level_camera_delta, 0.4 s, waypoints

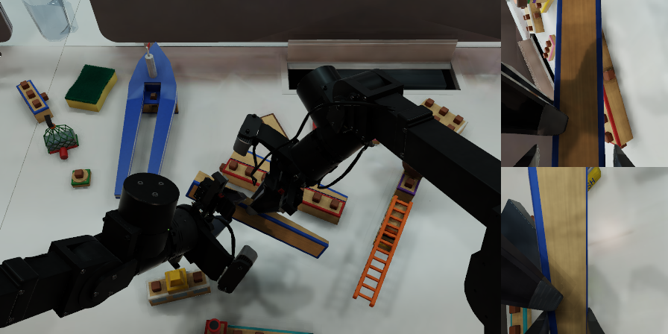R 9 587 344, -66 72 -19, 19 41 89, 24. L -27 588 336, 62 52 59, -44 85 -28, 47. Camera 719, 0 82 57, 100 0 0

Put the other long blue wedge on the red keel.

R500500500500500500476 L460475469496494496501
